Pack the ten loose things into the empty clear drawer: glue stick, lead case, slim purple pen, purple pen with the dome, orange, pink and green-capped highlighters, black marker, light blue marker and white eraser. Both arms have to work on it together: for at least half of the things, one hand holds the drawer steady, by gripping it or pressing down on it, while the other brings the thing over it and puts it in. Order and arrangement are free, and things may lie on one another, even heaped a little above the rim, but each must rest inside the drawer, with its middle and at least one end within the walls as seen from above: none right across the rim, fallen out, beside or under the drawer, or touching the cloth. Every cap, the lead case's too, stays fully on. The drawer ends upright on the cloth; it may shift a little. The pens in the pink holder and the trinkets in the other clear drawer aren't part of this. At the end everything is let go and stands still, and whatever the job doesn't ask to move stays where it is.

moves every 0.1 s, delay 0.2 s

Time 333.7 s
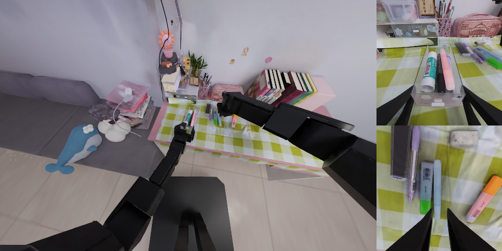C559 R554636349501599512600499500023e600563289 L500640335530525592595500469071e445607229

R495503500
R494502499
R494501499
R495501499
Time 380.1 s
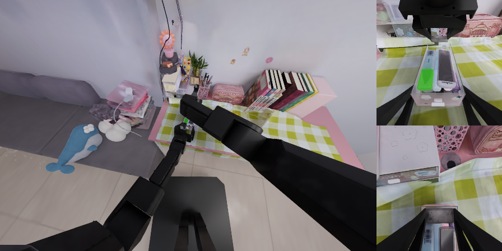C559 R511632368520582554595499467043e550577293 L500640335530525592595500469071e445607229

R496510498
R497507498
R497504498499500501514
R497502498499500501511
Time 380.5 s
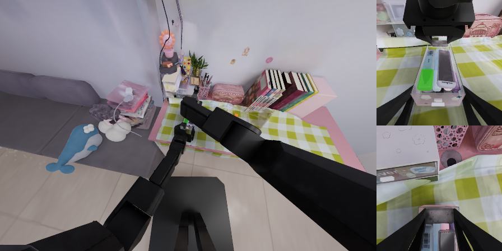C559 R511636367520582554595499467043e550578292 L500640335530525592595500469071e445607229

R497502499500500501510
R497501499
R497502498e500498503
R497501498e500497503
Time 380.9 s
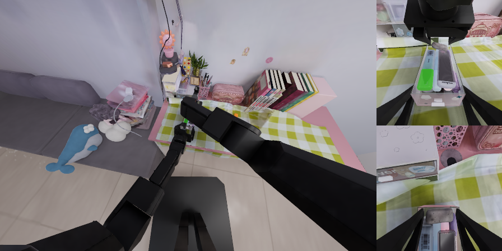C559 R511636367519582554594500467052e549578292 L500640335530525592595500469071e445607229

R500496503502498498500
R500496504
R501498502
hold
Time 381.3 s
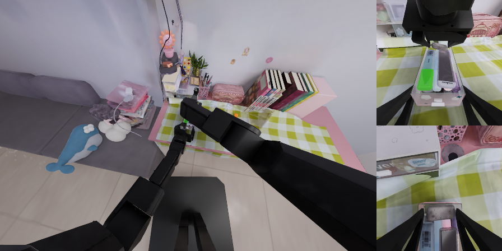C559 R510637366518583553595500467052e549578292 L500640335530525592595500469071e445607229

hold
hold
hold
hold
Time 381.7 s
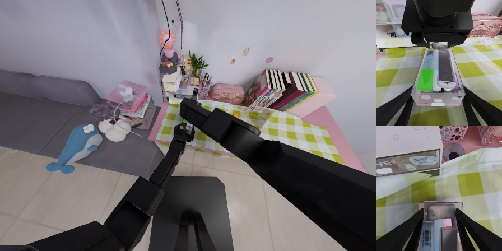C559 R510637366518583553595500468052e549578292 L500640335530525592595500469071e445607229

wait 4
R499493496
R497485491
R510483489498499501500
R528486490496500501500
R536490497497501500500
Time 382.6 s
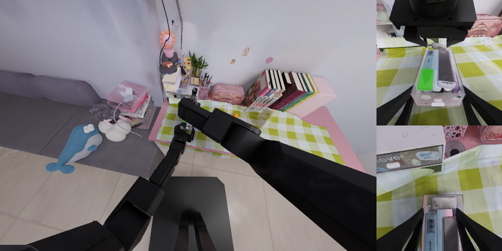C559 R507634361516585550595501469052e553578292 L500640335530525592595500469071e445607229

R535492500497501501496
R532492500496501502500
R539493500495501502500
R545495500495502501500
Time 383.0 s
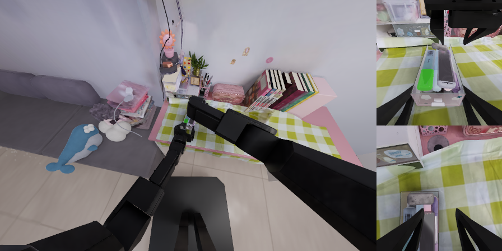C559 R520632357514589543595500467048e565577292 L500640335530525592595500469071e445607229

R544495500495502502500
R540495499494501502500
R541493500495502502495e533496493
R543492501495502502495e532495491
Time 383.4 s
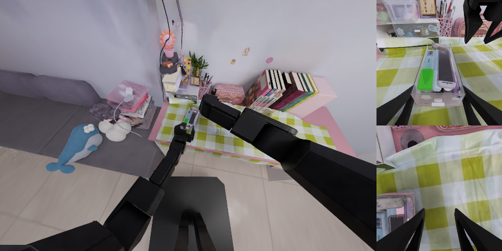C559 R535633354513594532594499465048e579575291 L500640335530525592595500469071e445607229

R542495499495503503500
R544498497494503502500
R544498497494503502500
R544498497494503503500
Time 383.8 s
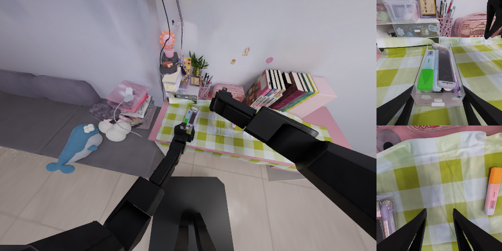C559 R549632353510596524594499465043e590572288 L500640335530525592595500469071e445607229

R544498496494503503494
R545498496494504502494
R543498497494504502500
R529498500496503501500
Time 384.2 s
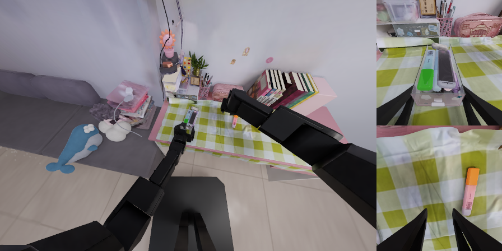C559 R564632350507599514593499464036e600569285 L500640335530525592595500469071e445607229

R527502500499503499500
R525505499
R528505499
R524503499499503500500
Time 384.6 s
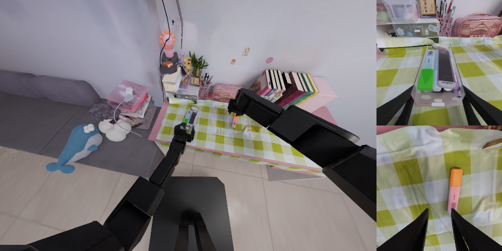C559 R571632350505599512593499464036e605567283 L500640335530525592595500469071e445607229

R514510496498503501500
R507514496498503501500
R506516495498503501500
R504514496
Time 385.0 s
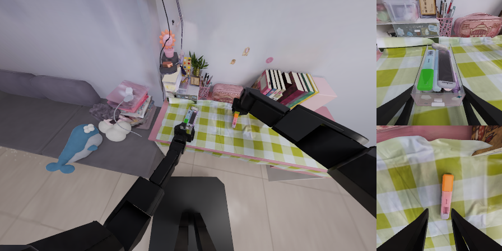C559 R576633350505599512593499463036e607566282 L500640335530525592595500469071e445607229

R504512497e499502499
R502512497e498502500
R503511498498501500500
R503510498
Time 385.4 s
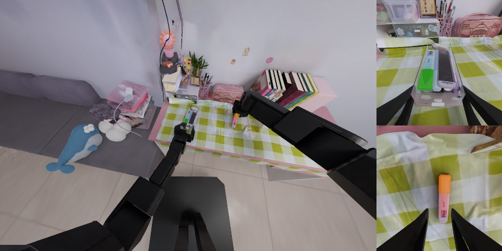C559 R577636349504599512592501461036e607567281 L500640335530525592595500469071e445607229

R501508498
R498506498
R497505498
R498505498
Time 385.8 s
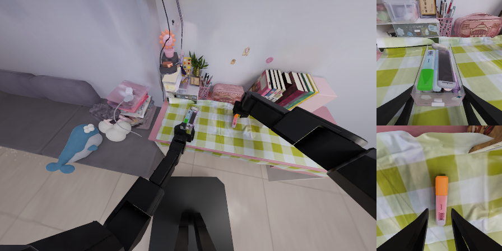C559 R578637349505599511592500461036e607567281 L500640335530525592595500469071e445607229

R499504498
R500504498
R500503498
R500502498
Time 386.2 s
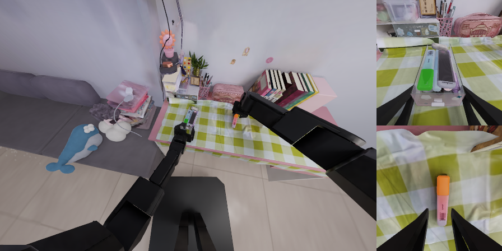C559 R577637349504599510592500461036e606567281 L500640335530525592595500469071e445607229

hold
hold
hold
R502501499
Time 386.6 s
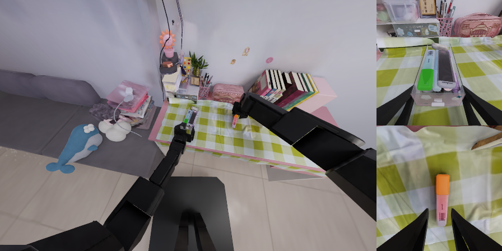C559 R577638349504599510592500461036e606568281 L500640335530525592595500469071e445607229

R504503497
R504508497
R504512498
R504509499
R501508499
R499507501
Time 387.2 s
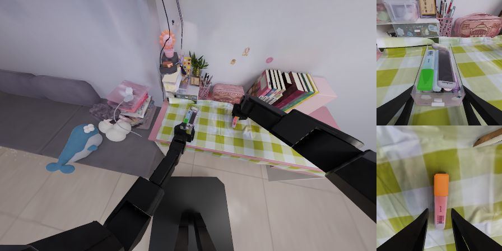C559 R578642347505599509592499461036e606569280 L500640335530525592595500469071e445607229

R500508501
R501507501
R502507501
R501507501
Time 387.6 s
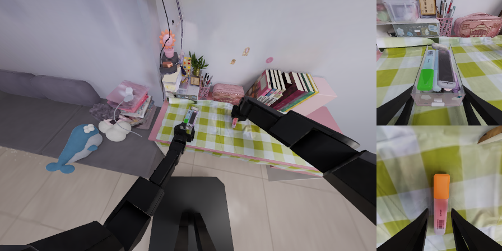C559 R578644347505599509592499462036e605570280 L500640335530525592595500469071e445607229

R500505500
R500502500
hold
R500499502500501501464
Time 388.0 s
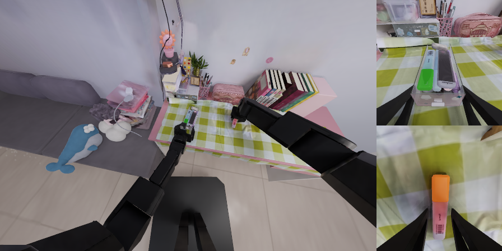C559 R578646347505599509592499462036e604571280 L500640335530525592595500469071e445607229

R500500502500501501464
R500499502501501500478
R500499502500501500479
R500499501500500500479
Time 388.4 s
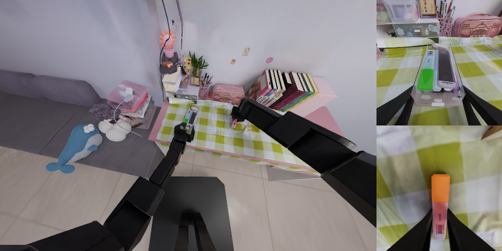C559 R578646347505599509592499461022e604571280 L500640335530525592595500469071e445607229

R500499502501500500479
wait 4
R500491501
R500482500
R500465502
R500453502
R494456507503499498490
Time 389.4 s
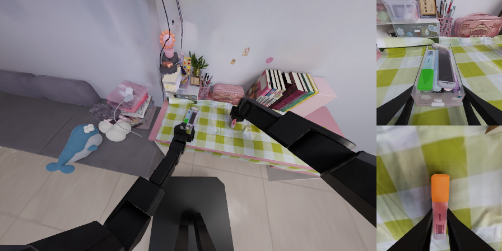C559 R574643345502600506592501460022e605570280 L500640335530525592595500469071e445607229

R479466509504498498490
R471481503501496499490
R463491501501495500490
R460493504502496500490
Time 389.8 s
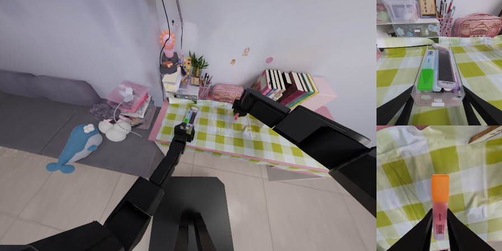C559 R572631346504600507591499459022e606566283 L500640335530525592595500469071e445607229

R457495504501496500490
R472495504501497499490
R475495504
R474496504501499499490e483493516
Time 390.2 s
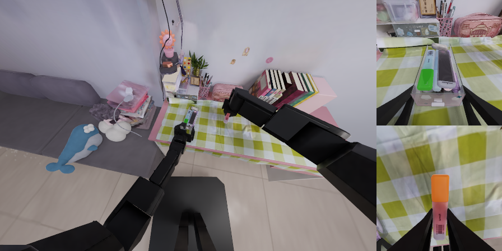C559 R556630346502600508593501462022e599567287 L500640335530525592595500469071e445607229

R461496504501497500490e476494519
R473495505502496498490
R477497504502498498490
R476499503
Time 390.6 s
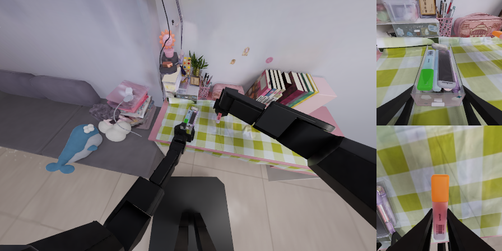C559 R544629346501600508593502464022e591567292 L500640335530525592595500469071e445607229

R465497505501498499490
R458496505501496499490
R463496505501498498490
R467497505
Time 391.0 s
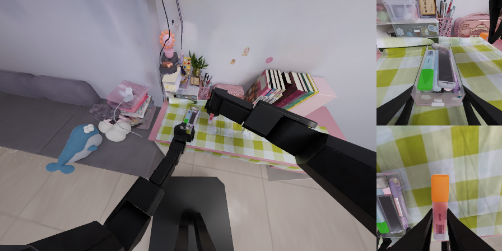C559 R532630346501600508594501465022e582568295 L500640335530525592595500469071e445607229

R465498505501498498490
R465497505502498498490
R467497505
R481497505
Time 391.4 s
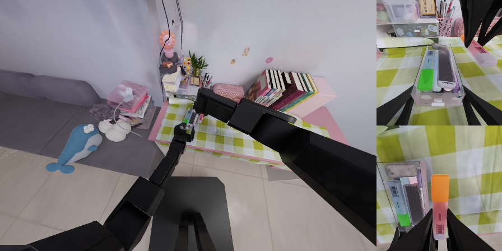C559 R517630346501600507594501466022e570569298 L500640335530525592595500469071e445607229

R486500506
R489502507502499498490
R484502505
R484501504
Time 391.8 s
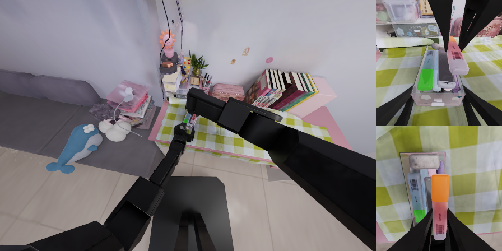C559 R509631346502600508594500466022e561569299 L500640335530525592595500469071e445607229

R490502504
R497504504
R501506504
R502508503
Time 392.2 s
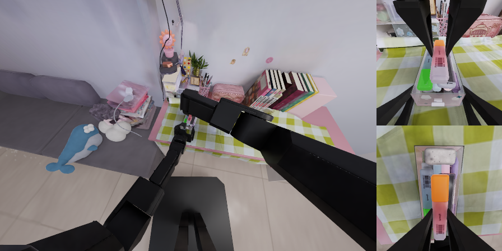C559 R504632346503600509595500468022e555569300 L500640335530525592595500469071e445607229

R501507502
R500507501
R500508499
R501507498499500499514
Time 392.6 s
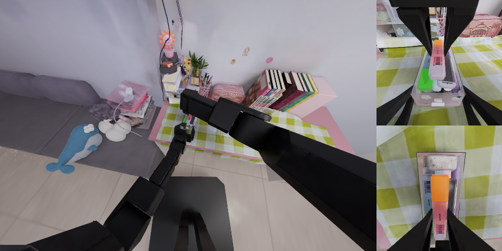C559 R504633349503599510595501468022e554569300 L500640335530525592595500469071e445607229

R501506497499500499509
R501504498499500499508
R501504498
R501504498
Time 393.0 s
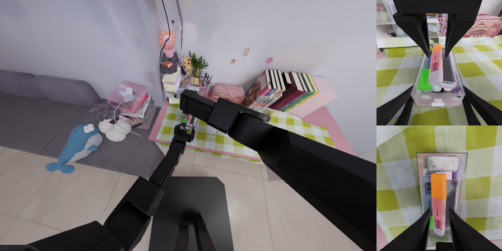C559 R504634349503599510595500468030e554569299 L500640335530525592595500469071e445607229

R501503498
R500503498
R500503499
R500502499
R500502499
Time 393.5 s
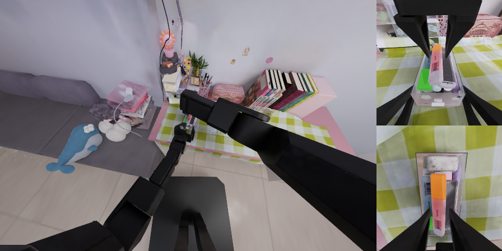C559 R504634349504599510595500468030e553569299 L500640335530525592595500469071e445607229

hold
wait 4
R500491499 L500501500500500500514
R500481498 L500501500500501500506
R498469496 L500501500500500500517
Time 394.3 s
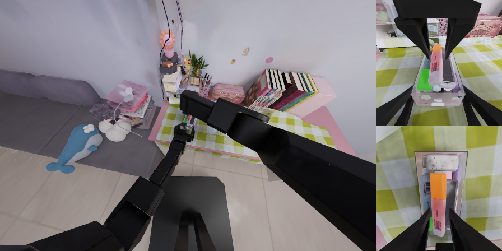C559 R504635347503600508594499467030e553569300 L500640335530525592595500469073e445607229

R496461493503498500500 L500501500500500500511
R501464502505498500500 L500501500500500500508
R502470504505498500500 L497500493
R502476497503499499500 L496499487
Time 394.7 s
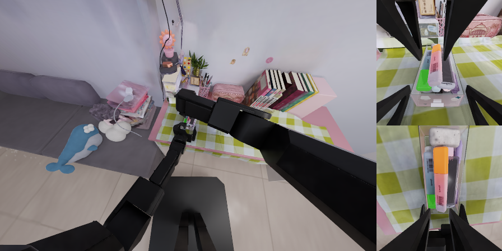C559 R500625341502600506595500468030e554566301 L500640335531525592595500468089e445607228

R503482500503499499500 L493494477
R505487507504499499500 L489495470
R508493508 L490497477e485498481
R508494508 L493493483
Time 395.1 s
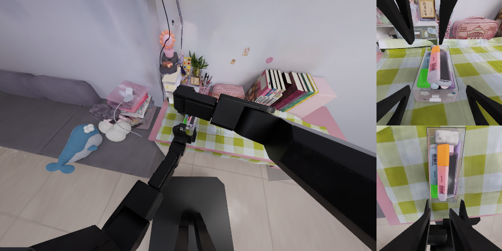C559 R498621339502600506595500468030e555563303 L499637330531525592595499468089e443607224

R508494508 L496490486
R508494508e507490506 L495488485
R506495507e506490506 L495494483
R502495505 L496495486
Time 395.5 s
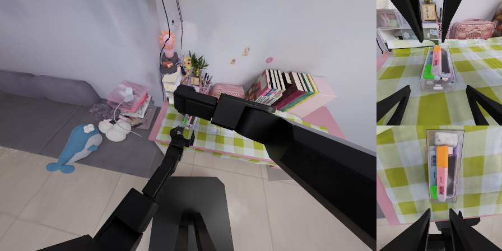C559 R500620340503600508595500468030e556563304 L497634325531524592595500469089e440607219

L497496491
R500501499 L498497492
R500501499 L497497491
L497497488
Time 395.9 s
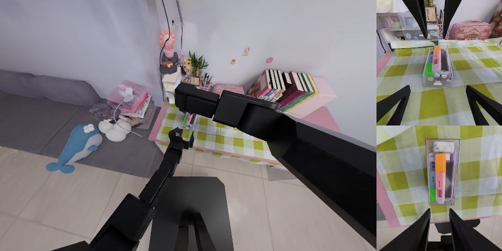C559 R500619341503600509595500468030e557561305 L496632323531524592595499469089e439606215

L496497488
L497498491
L498500493
L499501495
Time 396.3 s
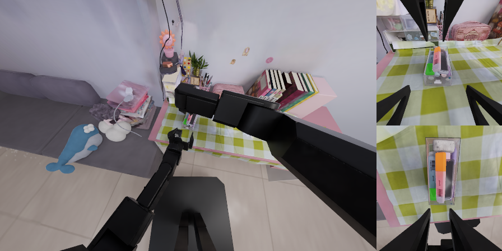C559 R500619341503600509595500468030e557561305 L495630320531524592595499469089e438606214

L499502495
L499502495
L499502495
L499502496
L499501497
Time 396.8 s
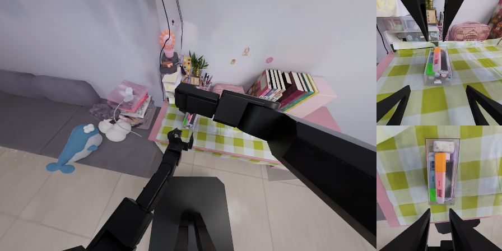C559 R500619341503600509595500468030e557560305 L495630320531524592595500468089e437605213

hold
hold
hold
hold
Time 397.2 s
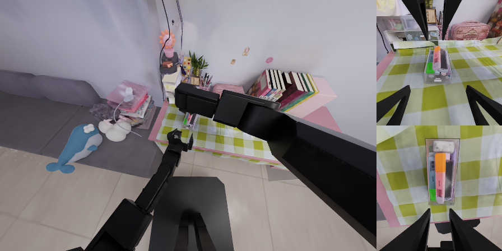C559 R500619341503600509595500468030e557560305 L495630319531525592595500468089e437605212

hold
hold
hold
hold
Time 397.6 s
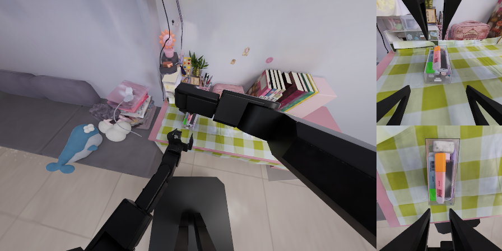C559 R500619341503600509595500468030e557560305 L495630319531525592595500468089e437605212

hold
hold
hold
hold
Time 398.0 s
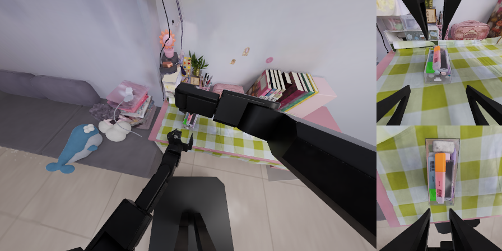C559 R500619341503600509595500468030e557560305 L495630319531525592595500468089e437605212

hold
hold
hold
hold
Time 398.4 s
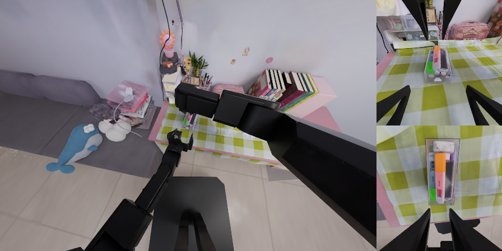C559 R500619341503600509595500468030e557560305 L495630319531525592595500468089e437605212

done
